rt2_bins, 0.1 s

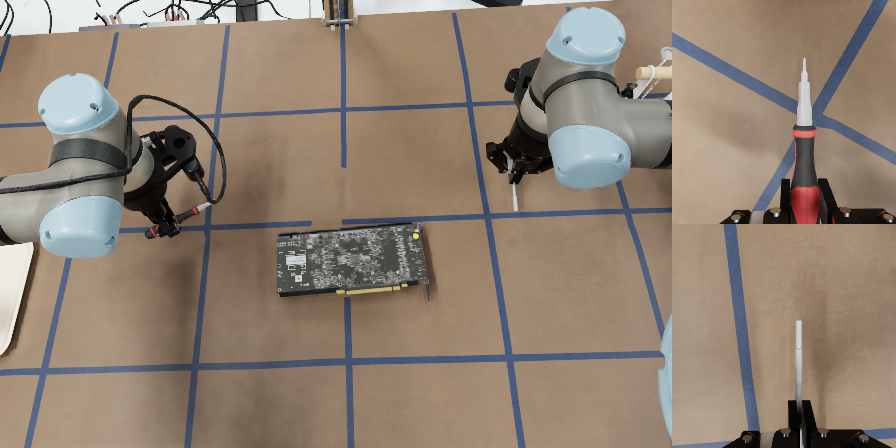R 603 -292 52, 0 0 -100, -8 -100 0, 5. L 541 285 55, 0 -1 -100, -87 -50 0, 20. Camera 180 -19 810, 42 3 -91, -2 -100 -5

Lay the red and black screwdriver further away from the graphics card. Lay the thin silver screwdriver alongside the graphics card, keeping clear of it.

0 125 128 128 128 128 128 255 128 131 127 128 128 128 254
